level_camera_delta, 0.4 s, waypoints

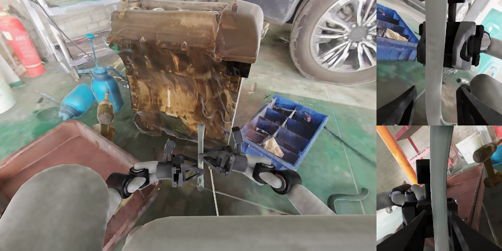R 38 486 352, -98 -12 18, 10 51 86, 26. L 28 526 329, 99 5 9, 11 -49 -86, 48. Base. Camera 746, -1 71 71, 100 2 0

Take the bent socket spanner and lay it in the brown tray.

R502501502500500500474 L503504500500499501452 B500500500
